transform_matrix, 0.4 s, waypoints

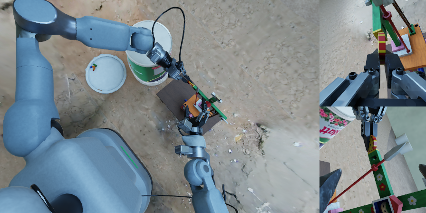R 475 -1 478, 67 70 -26, 52 -19 84, 100. L 532 79 440, 27 -86 -43, -88 -3 -48, 7. Camera 274 3 1205, 9 11 -99, 77 -64 0
right matrix: -0.535 0.517 0.668 0.475 0.692 -0.186 0.698 -0.001 0.485 0.836 -0.258 0.478; gripper: 0.100
left matrix: -0.397 -0.878 0.267 0.532 -0.506 -0.033 -0.862 0.079 0.766 -0.477 -0.431 0.440; gripper: 0.007

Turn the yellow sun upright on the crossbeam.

right matrix: -0.534 0.518 0.669 0.475 0.691 -0.188 0.698 -0.001 0.487 0.835 -0.257 0.478; gripper: 0.101
left matrix: -0.169 -0.976 0.140 0.532 -0.507 -0.035 -0.861 0.080 0.845 -0.217 -0.489 0.439; gripper: 0.001
